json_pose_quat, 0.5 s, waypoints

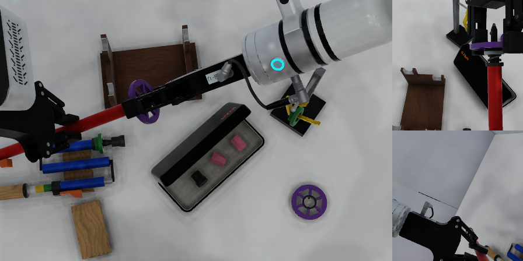R 370 40 254, 0 84 -54, 41 -49 -77, 51. L 369 141 200, 0 -49 -87, -100 -1 0, 15. Camera 152 22 924, 25 -4 -97, -16 -99 0
{"right": {"position": [0.370, 0.040, 0.254], "rotation": [0.471, -0.857, -0.186, -0.100], "gripper": 0.051}, "left": {"position": [0.369, 0.141, 0.200], "rotation": [0.178, 0.686, -0.682, 0.180], "gripper": 0.015}}

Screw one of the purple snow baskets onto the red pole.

{"right": {"position": [0.370, 0.043, 0.253], "rotation": [0.458, -0.829, 0.281, 0.157], "gripper": 0.040}, "left": {"position": [0.369, 0.139, 0.202], "rotation": [0.180, 0.684, -0.682, 0.184], "gripper": 0.000}}
